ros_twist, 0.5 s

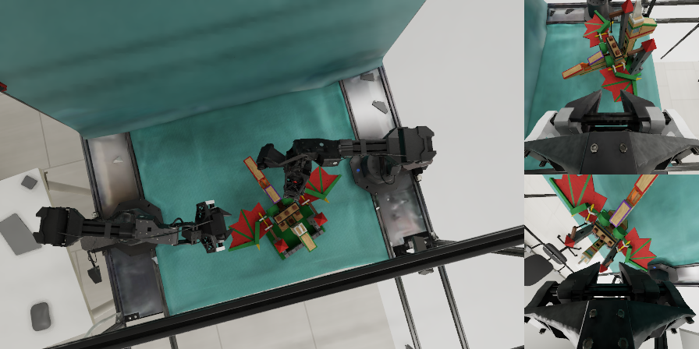R -22 -116 312, -40 6 -91, 77 -51 -37, 39. L -72 111 272, -1 -70 -71, -100 1 0, 39. Camera -94 22 1495, 12 -4 -99, -24 -97 1

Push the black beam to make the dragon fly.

right_twist: {linear: {x: 0.068, y: -0.086, z: -0.021}, angular: {x: 0.94, y: -0.02, z: 0.88}}
right_gripper: {position: 0.040}
left_twist: {linear: {x: 0.000, y: 0.000, z: 0.000}, angular: {x: 0.00, y: 0.00, z: 0.00}}
left_gripper: {position: 0.040}
